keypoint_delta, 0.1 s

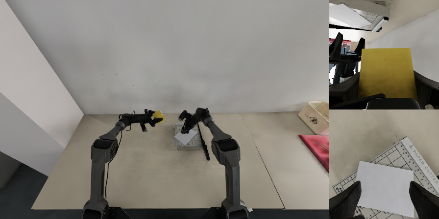R 122 791 574, -35 92 20, 55 3 84, 74. L -60 718 621, 88 30 35, -39 7 92, 57. Camera 863, -2 72 69, 100 3 0

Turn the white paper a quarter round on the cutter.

R496505500499501499521506494 L500500500504499490495501510
